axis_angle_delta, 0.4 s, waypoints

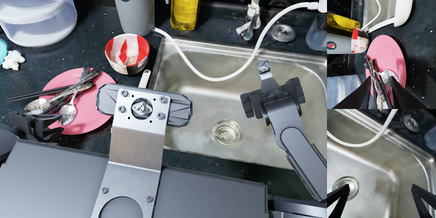R 453 -239 33, 79 -2 -61, 28 -88 39, 99. L 218 257 92, 78 -38 -50, -57 -9 -82, 30. Camera -49 -48 660, 53 11 -84, 20 -98 0

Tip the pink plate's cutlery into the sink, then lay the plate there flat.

right gripper: 10.0
left position: -1.3 0.8 -2.6; rotation: 0.43 -0.87 0.23 1.4; gripper: 3.0
